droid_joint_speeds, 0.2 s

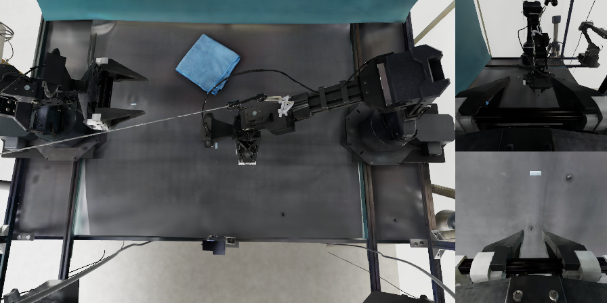R joints 6 19 12 1 60 5, -47 -68 49, 0 -2 -100, 100 1 0, 29. L joints -2 -55 68 -1 -12 0, -4 175 295, -2 -100 -1, -100 2 1, 69. Camera -268 -18 925, 22 1 -98, 1 -100 0

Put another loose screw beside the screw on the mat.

[0.05, -0.07, 0.15, -0.01, -0.12, 0.03, 0.56, 0.00, 0.00, 0.00, 0.00, 0.00, 0.00, 0.01]
